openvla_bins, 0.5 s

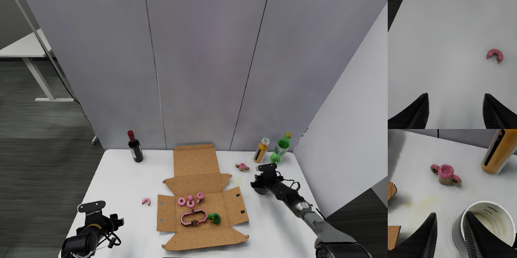R 314 226 886, -11 -5 99, 98 -18 10, 25. L -320 336 690, -13 16 98, 98 -14 16, 52. Camera 945, 1 -71 -71

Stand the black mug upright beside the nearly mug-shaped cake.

162 141 144 98 102 89 62 128 128 128 128 128 128 131
